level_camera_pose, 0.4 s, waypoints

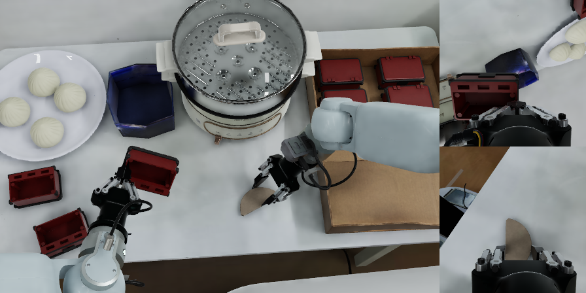R 93 1078 334, -45 87 -23, -44 0 90, 45. L -189 913 350, 3 43 90, -94 -30 17, 3. Camera 1094, 0 92 39, 100 0 0
R523769333455587477456500590045 L453728338503543590406470517003

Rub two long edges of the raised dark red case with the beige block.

R523768333455587478456500590063 L454728337506544590405474519000
